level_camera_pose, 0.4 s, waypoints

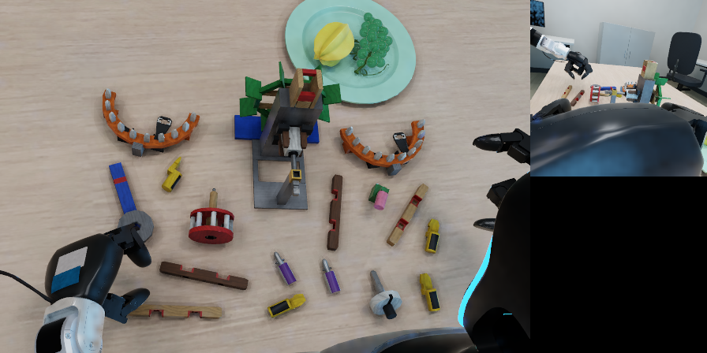R 388 545 278, -100 0 10, 10 -16 98, 95, tips -40 25 131, -44 135 125, -59 42 53. L -33 672 159, 71 70 7, -4 -6 100, 25, tips 25 68 118, 26 102 121, 54 44 49. Camera 728, 17 89 42, 98 -19 0
R597636319400500510510484598095t500500500i500500500m500500500 L492668290571570507496494600025t500500500i500500500m500500500

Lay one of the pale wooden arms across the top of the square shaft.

L485673282561579500501500600023
